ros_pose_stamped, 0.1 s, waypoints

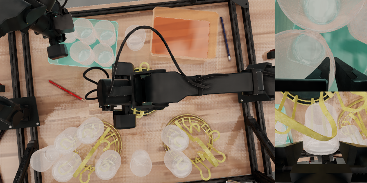R 15 75 188, -3 48 -88, -100 7 7, 71. L 262 251 87, 2 -14 -99, -99 -10 0, 4. Camera 0 9 799, 4 -1 -100, -11 -99 1
right_pose: {position: {x: 0.0147, y: 0.0749, z: 0.1879}, orientation: {x: -0.656, y: 0.713, z: 0.193, w: 0.159}}
right_gripper: {position: 0.0711}
left_pose: {position: {x: 0.2625, y: 0.2513, z: 0.0866}, orientation: {x: 0.740, y: -0.669, z: 0.052, w: 0.045}}
left_gripper: {position: 0.0043}

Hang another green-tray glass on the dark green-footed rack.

right_pose: {position: {x: 0.0147, y: 0.0749, z: 0.1819}, orientation: {x: -0.656, y: 0.715, z: 0.181, w: 0.159}}
right_gripper: {position: 0.0572}
left_pose: {position: {x: 0.2625, y: 0.2513, z: 0.0866}, orientation: {x: 0.738, y: -0.670, z: 0.054, w: 0.050}}
left_gripper: {position: 0.0000}
